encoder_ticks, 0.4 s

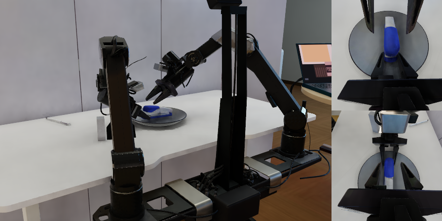R joints 31 129 -92 12 47 -41, 370 28 87, 3 84 -53, 100 -2 2, 53. L joints -19 129 -77 13 -54 59, 367 63 27, -1 -84 -54, -100 2 0, 35. Camera -647 646 386, 80 -53 -28, -55 -83 0
2398,3519,1006,2184,2579,1578,53,1830,3518,1168,2192,1432,2714,35

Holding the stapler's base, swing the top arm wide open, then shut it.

2425,3568,1032,2096,2558,1610,52,1834,3536,1197,2148,1432,2719,0
